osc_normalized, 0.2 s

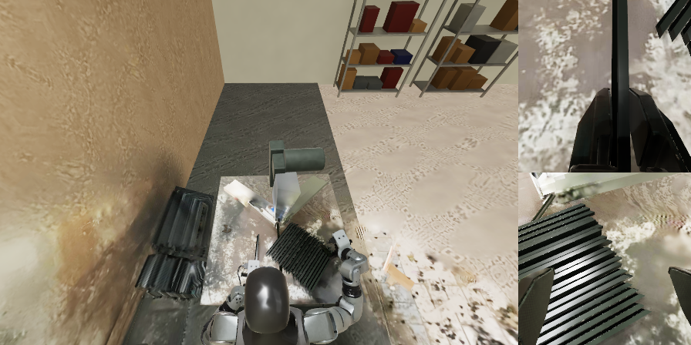R 306 -276 177, 73 30 -61, 38 -93 -1, 82. L 233 60 46, 71 -6 -70, -9 -100 -1, 12. Camera -53 14 1055, 66 1 -75, -1 -100 -3

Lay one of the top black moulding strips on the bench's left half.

[0.000, 0.000, 0.000, 0.000, 0.000, 0.000, -1.00, -0.029, 0.033, -0.134, 0.003, -0.009, 0.101, 1.00]
